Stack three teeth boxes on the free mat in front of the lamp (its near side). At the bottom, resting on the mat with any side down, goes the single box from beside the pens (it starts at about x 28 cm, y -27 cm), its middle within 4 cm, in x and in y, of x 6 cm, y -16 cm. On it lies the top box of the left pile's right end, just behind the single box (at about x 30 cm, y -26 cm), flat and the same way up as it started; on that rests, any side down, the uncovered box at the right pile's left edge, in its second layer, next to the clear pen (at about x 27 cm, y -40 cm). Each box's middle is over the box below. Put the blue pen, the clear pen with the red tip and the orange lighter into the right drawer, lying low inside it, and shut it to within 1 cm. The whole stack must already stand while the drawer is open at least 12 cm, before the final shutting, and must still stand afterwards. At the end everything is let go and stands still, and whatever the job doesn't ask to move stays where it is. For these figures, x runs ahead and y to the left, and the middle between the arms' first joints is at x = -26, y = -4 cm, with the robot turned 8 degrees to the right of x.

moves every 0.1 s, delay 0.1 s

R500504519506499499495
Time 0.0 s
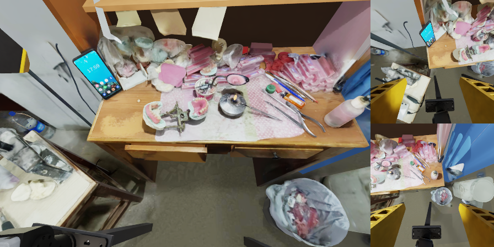C560 R601537289507587548599500487093 L425540308508589545599499484093

R499509537511499499495
R493520555514496498500
R486523566516494497500
R476529572517490499500
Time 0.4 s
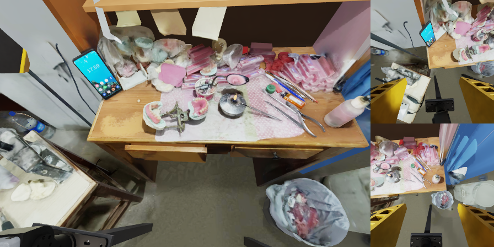C560 R598545299504585553600500492089 L425540308508589545599499484093

R470533574517487501500
R469535573516486501500
R468535572515484500500
R467535571515484500500
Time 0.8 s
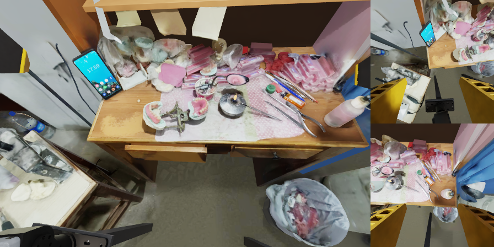C560 R589561317496581558600501505089 L425540308508589545599499484093

R467536569514484500500
R466529571516484499500
R466522575518484499500
R466525572516484500500
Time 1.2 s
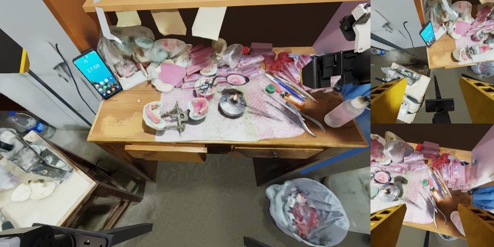C560 R579578336488578561598501519089 L425540308508589545599499484093

R466527570515484500500
R470523561513486500500
R471520551510488501500
R474512541508490501500
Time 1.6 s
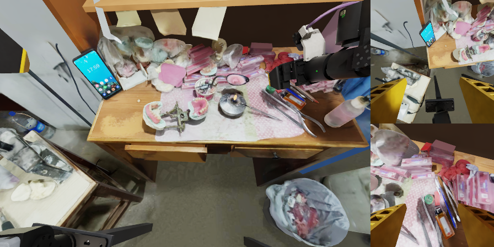C560 R571593351480576561595500530089 L425540308508589545599499484093

R475508534506492501500
R475504529505493501500
R475504527505493501500
R483503518502496500500
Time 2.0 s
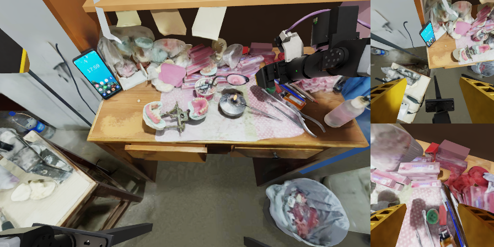C560 R565598358477576561594500535089 L425540308508589545599499484093

R491504508500498499500
R496501504
R497500504
R497500504
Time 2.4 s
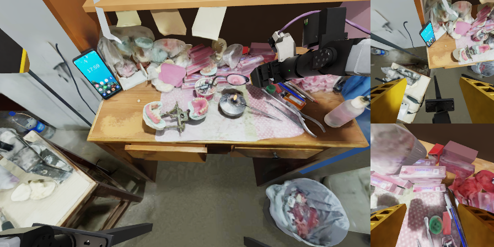C560 R564599360476576561593500536089 L425540308508589545599499484093

R497500504
R497500504
R497500504
R497500504
R497502502
R499502500
R500502499
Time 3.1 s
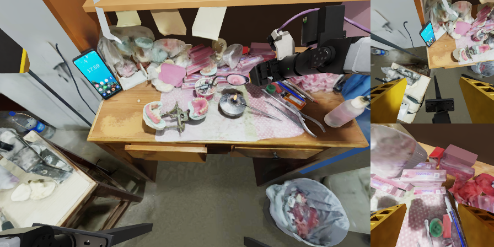C560 R563599361476575561593500536089 L425540308508589545599499484093

R500502499
R500502499
hold
hold
R500502499
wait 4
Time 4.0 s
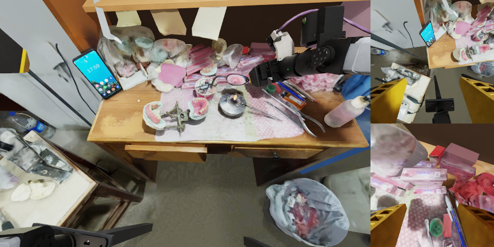C560 R563599360476576561593500537089 L425540308508589545599499484093

hold
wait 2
R496506506
R492514510499499500500
R490518513
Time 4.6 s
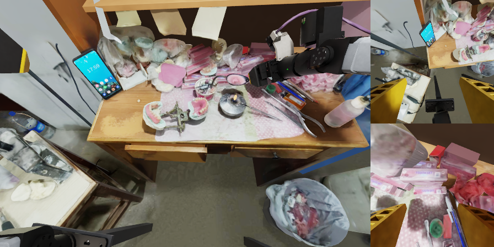C560 R562601362476576561593500537089 L425540308508589545599499484093

R490519512499498500500
R493515510
R496511511
R498507509
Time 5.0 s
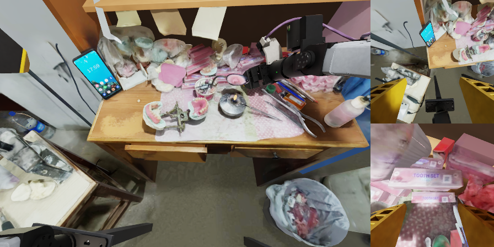C560 R559608365475577558592501539089 L425540308508589545599499484093

R498504508
R498500505
R499498503
R500498502
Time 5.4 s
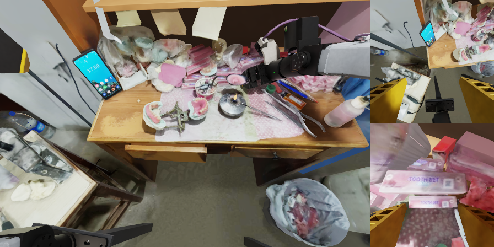C560 R559608366475577558592501539089 L425540308508589545599499484093

R500498502
R500498502
R500498502
R500498502
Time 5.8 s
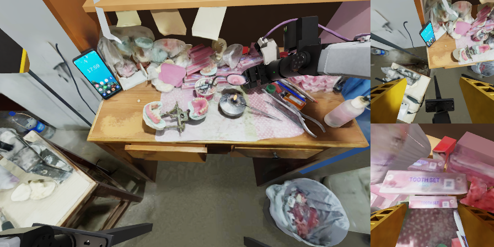C560 R559608366475577558592501539089 L425540308508589545599499484093

R500498502
R500498502
R500498502
R500498502
R500498502
R500498502
R500498502
R500498502
R500499501500500500485
R500500499500500500485
R500500499500500500492
R500500499500500500494
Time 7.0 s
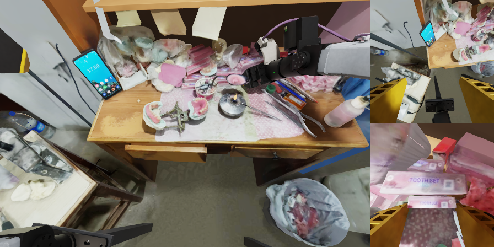C560 R559608366475577559592500539080 L425540308508589545599499484093

R500482501503500500494
R500464503506500501494
R506467494504501500504
R512471486501502500500
R512466478501500501500
R510464474501497501500
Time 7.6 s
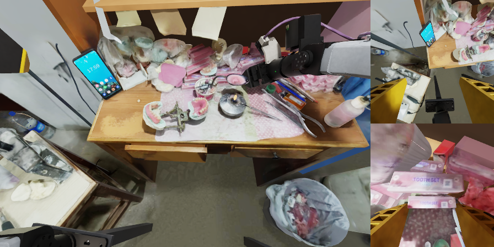C560 R559605364475577559592500539080 L425540308508589545599499484093

R510466473
R512468475501498501500
R509482485499500501500
R505495494498501501500
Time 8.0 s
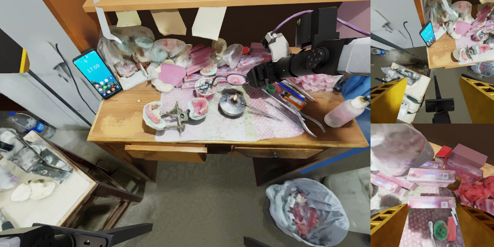C560 R561599360475576560592499540080 L425540308508589545599499484093

R503499497
R503499496
R503499496
R503499496
R503499497
R504499497
R503499496
R503499496
R503499496
R503499497
R503499496
R502498497
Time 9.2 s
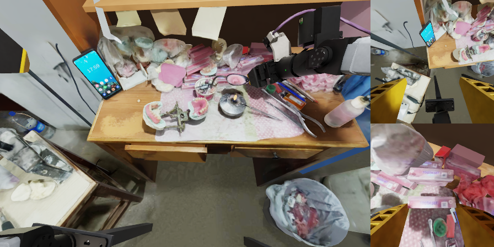C560 R561599359475576560592499540080 L425540308508589545599499484093

R502497498
R502498498
R510484491503504501500
R518472483506508501500
R518467462505511501500
R516459452507514501500
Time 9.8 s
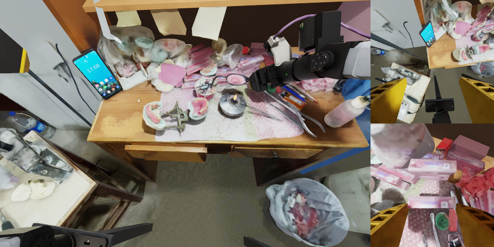C560 R562600352476578557593501538080 L425540308508589545599499484093

R504458446508517502500
R492465443507519502500
R475473446508519503500
R462477451510518505500
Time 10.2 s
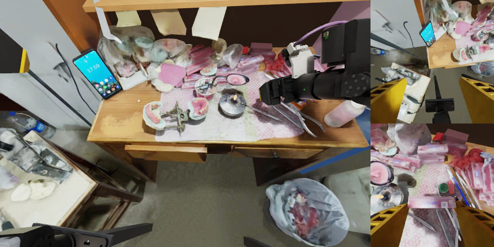C560 R561592332484577562597501524080 L425540308508589545599499484093

R458486456514515508500
R459494460517513510500
R469514465512510507500
R476528470507508504500
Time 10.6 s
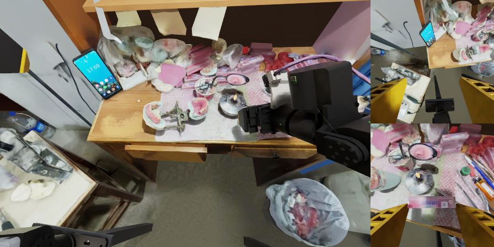C560 R544596314484573566598503520080 L425540308508589545599499484093

R484518487504506502500
R487509500503504500500
R493507507501503499500
R495508509501502498500
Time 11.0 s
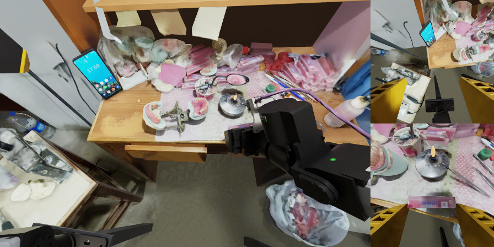C560 R539603309485574565598503519080 L425540308508589545599499484093

R495508510501502498500
R495509510500502498500
R495505507500501499500
R496501504501500500500
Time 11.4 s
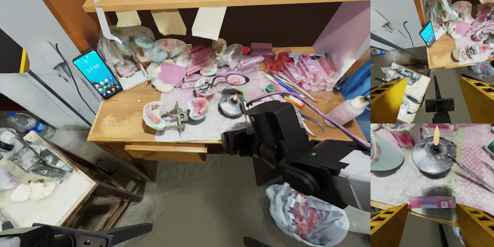C560 R537608310486577562598502520080 L425540308508589545599499484093

R498500500
hold
hold
hold
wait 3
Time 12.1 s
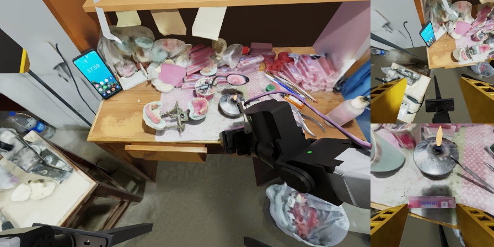C560 R537608310486577562598502520080 L425540308508589545599499484093

hold
hold
R502502499
R502502499
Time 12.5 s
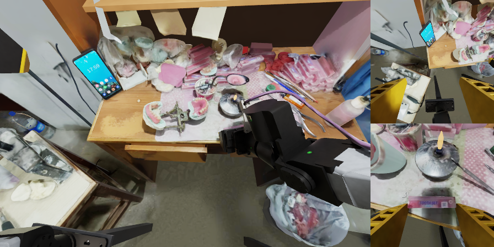C560 R536607311485576563598502520080 L425540308508589545599499484093

R502502499
R503502499499500499514
R503502498498500499514
R503502498499500499510
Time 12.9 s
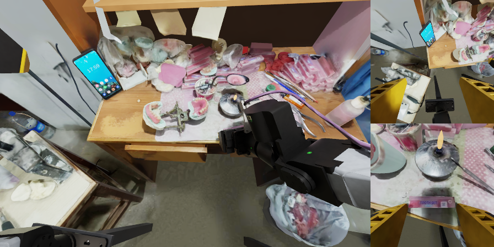C560 R536607310485576563598502520092 L425540308508589545599499484093

R503502499
R503502498
R503502498
R503502498
R503502498
R503502498
R503502499
R502501499
R502501499
R502501499
R502501499
R502501499
R502501499
R502501499
R502501499
R502501499
R502501499
hold
R499486503503500502500
R496471507508500505500
R495468505508499505500
R495466503508498505500
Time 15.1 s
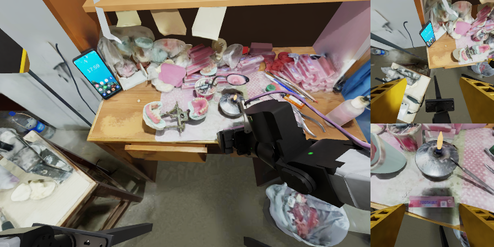C560 R536604311484574565598503520093 L425540308508589545599499484093

R505468500503496502500
R515470497499493499500
R525465503497490498500
R529458512497488498500
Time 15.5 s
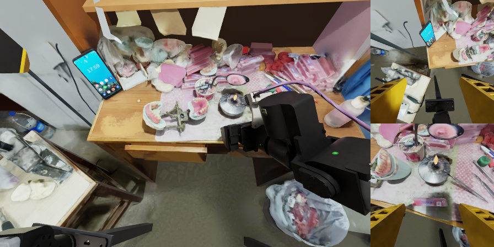C560 R541597311483574565597502522093 L425540308508589545599499484093

R534463530495487498500
R537472541493486498500
R538481554494489498500
R535492559493491499500
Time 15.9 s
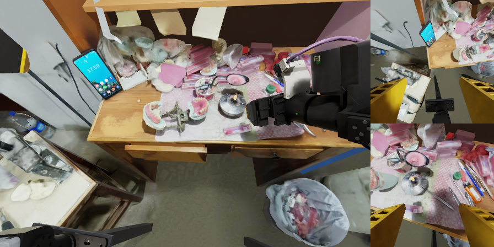C560 R557586326484576563597499525093 L425540308508589545599499484093

R523499564495493500500
R514497570498495502500
R504498565500495502500
R499499557500496503500
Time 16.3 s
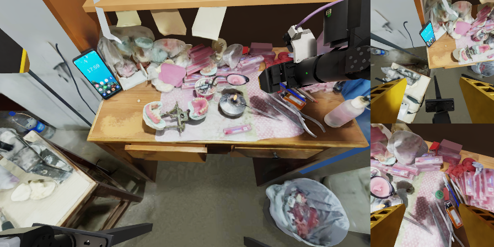C560 R565587349485578561597498526093 L425540308508589545599499484093

R488501542500494503500
R480502534501493503500
R476504525501492503500
R475505521501493503500
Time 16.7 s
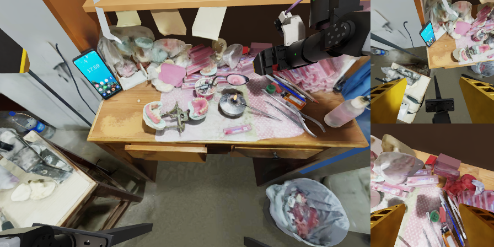C560 R564589361484577562596498527093 L425540308508589545599499484093

R479503514501495503500
R484500509501497503500
R489497506501498503500
R491495506501498503500
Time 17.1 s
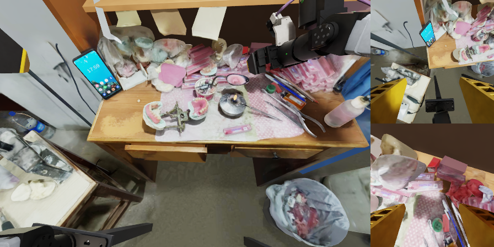C560 R561591363483577561596498529093 L425540308508589545599499484093

R491495506501498502500
R491496506501498503500
R491496506501498503500
R491497506501498503500
R491497506501498502500
R491497506501498502500
R491497506501498502500
R491497506501498503500
R491497506501498503500
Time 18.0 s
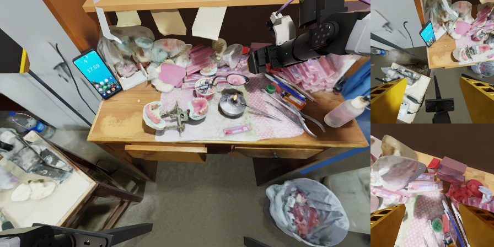C560 R561590364483577562596498529093 L425540308508589545599499484093

R492497504500498502500
R492498503500498502500
R492498503500498502500
R492500502500498502500
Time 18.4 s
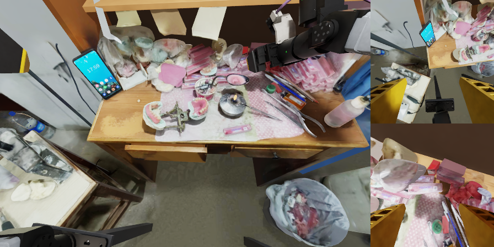C560 R561590365483577562596498529093 L425540308508589545599499484093

R493500502500498502500
R493500502
R493500502
R493500502
R493500502500498502500
R493499502
R494499501
R495498501
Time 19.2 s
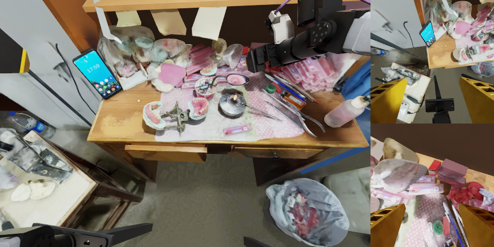C560 R560590365482577562595498530093 L425540308508589545599499484093

R496498501
R496498501
R496498501
R496498501
R497499501
R497500500
hold
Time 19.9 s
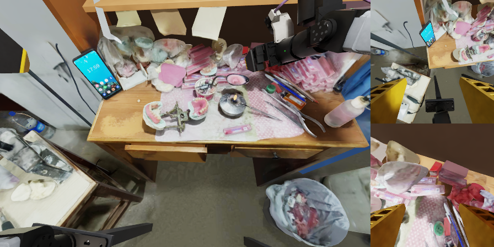C560 R560589365481576562595499531093 L425540308508589545599499484093

hold
hold
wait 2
R497509504
R493516509499499500500
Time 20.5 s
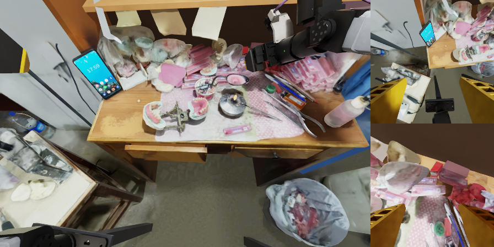C560 R559590365480576562595499531093 L425540308508589545599499484093

R491519513
R490518513499498500500
R493512513
R495508512
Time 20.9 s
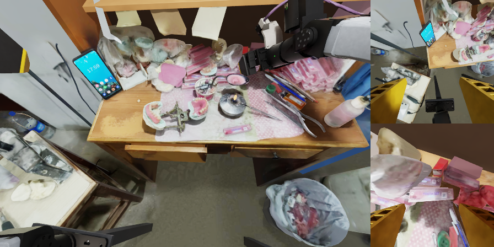C560 R556597369479578559594500533093 L425540308508589545599499484093

R497505509
R498505506
R499500504
R500495503
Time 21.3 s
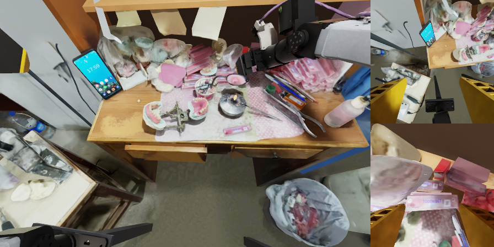C560 R555599371479578559594500534093 L425540308508589545599499484093

R501494503
R501495502
R501497500
R501498500
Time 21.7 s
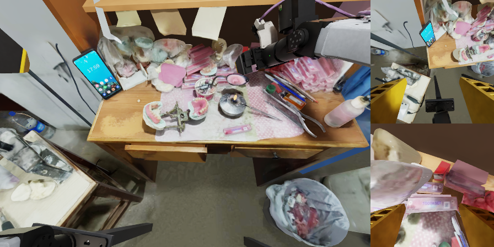C560 R555598371479577560594500534093 L425540308508589545599499484093

R501498500
R501498500
R501498500
R501498500
R501498500
R501498500
R501498500
R501498500
R501498500
R501499500500500500482
R500500500500500500482
R500500500500500500490
R500500500500500500493
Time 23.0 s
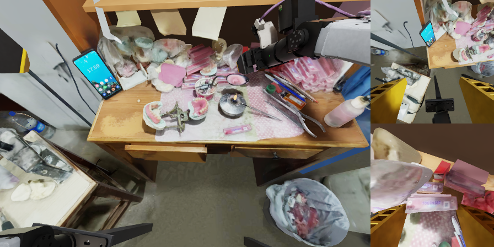C560 R555598371479577560594500534083 L425540308508589545599499484093

R500477501505500501493
R499455503509499501493
R507456494509498501490
R515458485509498501490
R521460477508498501490
R522463478508499500490
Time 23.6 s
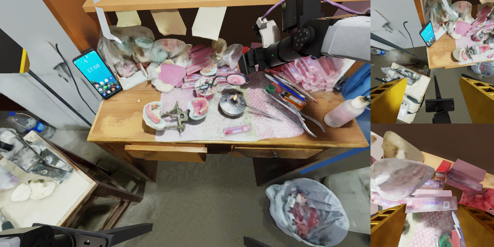C560 R555595365477577559594501535083 L425540308508589545599499484093

R518478491506501499490
R509493500503502499490
R503496504
R503495504503501499490
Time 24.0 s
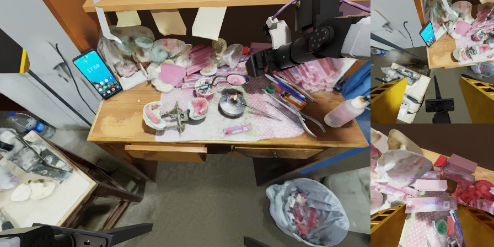C560 R558592363477577559594501535083 L425540308508589545599499484093

R506495504503501499490
R506495504503501499490
R506495504503501499490
R505495504503501499490
R505495504503501499490
R504495504503501499490
R503495504503501499490
R502496504
R502496503
R502496503
R502496503
R502496503
R502496503
R502496503
R502496503
R502496503
R502496502
R502497502
R502498501
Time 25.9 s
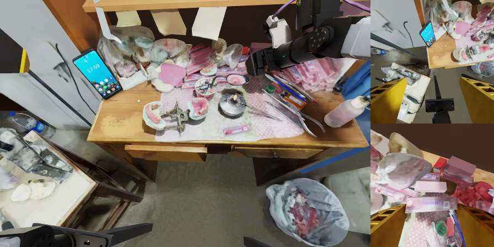C560 R558592363477576560594501535083 L425540308508589545599499484093

R502498500
R502499500
R502499500
R502499500
R502499499
R502499499
R502499499
R502499499
R502499499
R505485492504502500490
R508471484509504500490
R516465466509507500490
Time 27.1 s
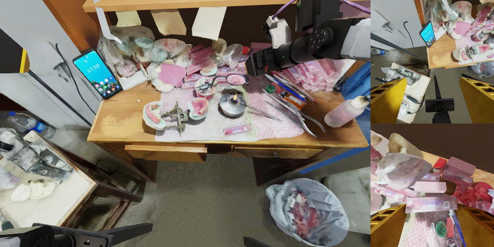C560 R559593361478577560594500534083 L425540308508589545599499484093

R522455458511510500490
R514454451513512502490
R505462446514513504490
R491478442514515506490
